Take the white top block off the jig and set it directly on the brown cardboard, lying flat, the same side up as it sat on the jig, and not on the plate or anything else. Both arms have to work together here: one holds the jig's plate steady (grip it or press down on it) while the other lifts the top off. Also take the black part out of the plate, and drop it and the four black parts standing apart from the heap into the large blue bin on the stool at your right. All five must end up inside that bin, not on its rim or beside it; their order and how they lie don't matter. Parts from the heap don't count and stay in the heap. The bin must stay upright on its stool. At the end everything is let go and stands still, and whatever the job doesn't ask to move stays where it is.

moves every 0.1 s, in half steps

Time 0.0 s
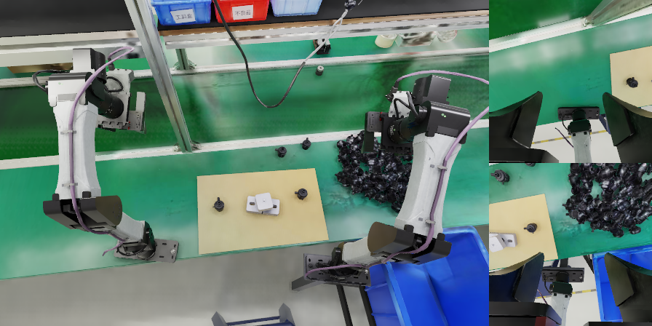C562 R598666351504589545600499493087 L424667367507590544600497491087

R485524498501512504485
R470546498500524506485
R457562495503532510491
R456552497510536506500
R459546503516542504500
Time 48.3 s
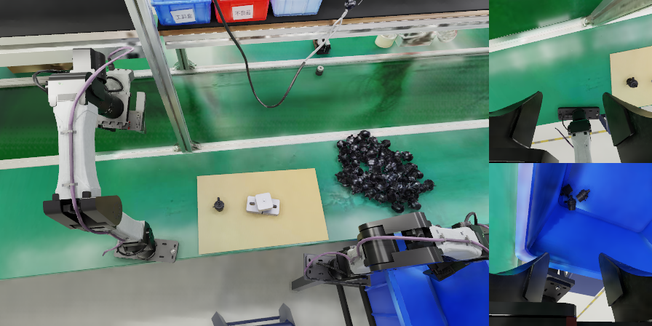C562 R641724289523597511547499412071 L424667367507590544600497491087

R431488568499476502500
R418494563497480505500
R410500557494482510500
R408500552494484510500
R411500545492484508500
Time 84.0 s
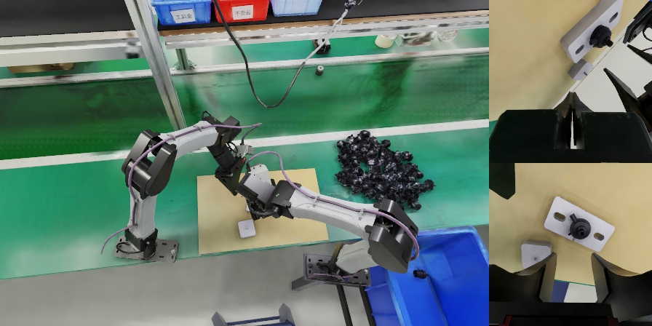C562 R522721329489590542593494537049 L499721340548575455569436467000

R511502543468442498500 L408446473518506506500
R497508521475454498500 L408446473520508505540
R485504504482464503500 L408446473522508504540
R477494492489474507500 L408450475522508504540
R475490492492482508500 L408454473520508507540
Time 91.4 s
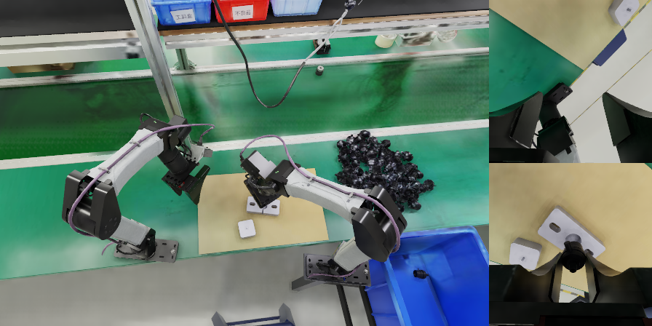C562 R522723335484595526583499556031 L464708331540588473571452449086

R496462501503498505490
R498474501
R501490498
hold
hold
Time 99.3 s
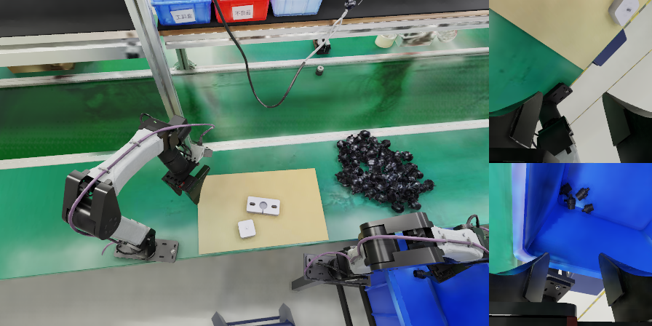C562 R641725286522597510542500409071 L464708331540588473571452449086

R500480500504502491516
R502460501509500481516
R502438501513500472509
R501424504515500463500
R498426507515498465500
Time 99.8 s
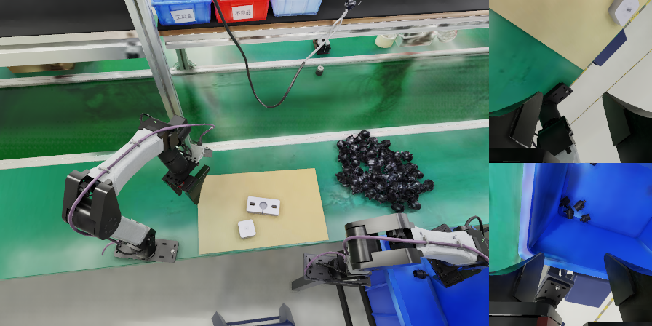C562 R643716285536592515540499408086 L464708331540588473571452449086

R494434508515498469500
R489460507510496483500
R489480507506496492500
R489492507
R493494504
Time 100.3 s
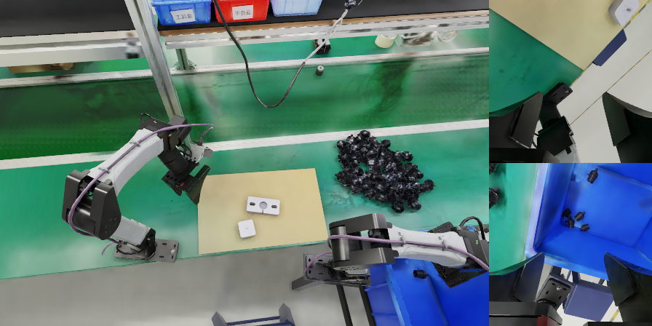C562 R643711286544587520541500409086 L464708331540588473571452449086

R493494504
R494494502
R494494502
R496496501
hold
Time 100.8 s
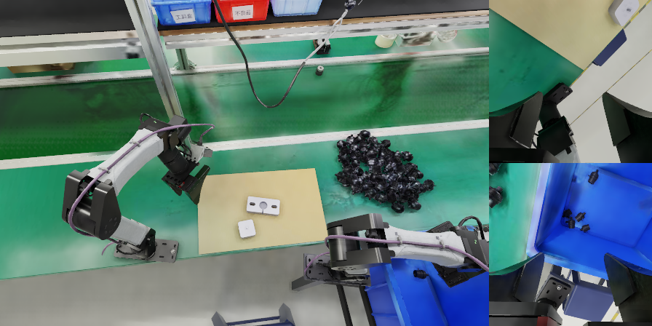C562 R642710286545587521542500409086 L464708331540588473571452449086

hold
hold
hold
hold
hold
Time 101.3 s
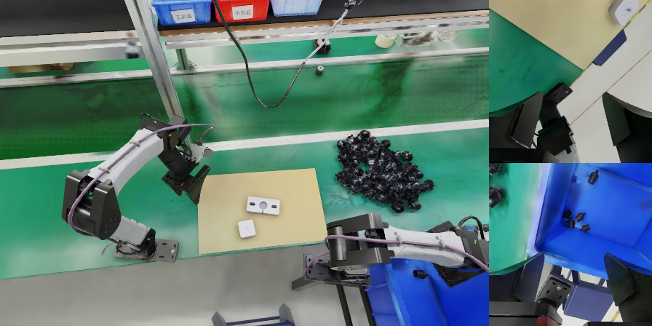C562 R642709286545587521542500409086 L464708331540588473571452449086

hold
hold
hold
hold
hold
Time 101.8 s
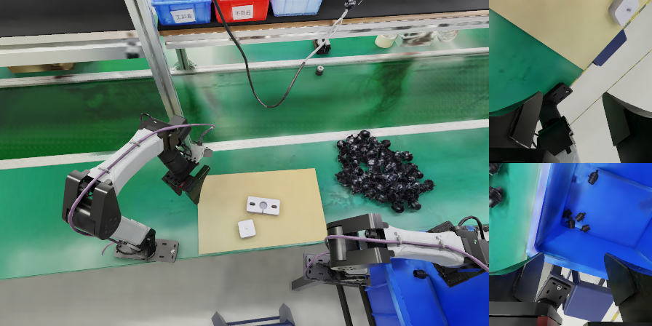C562 R642709286545587521542500409086 L464708331540588473571452449086

hold
hold
hold
hold
hold
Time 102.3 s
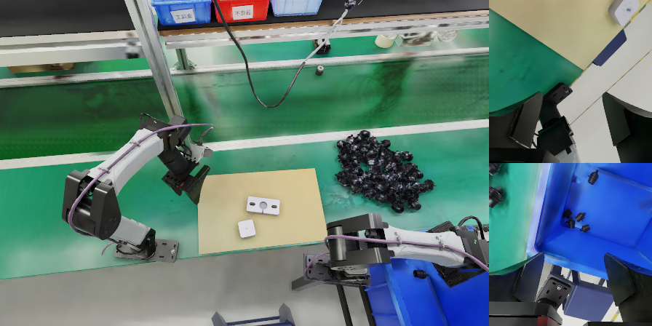C562 R642709286545587521542500409086 L464708331540588473571452449086

done
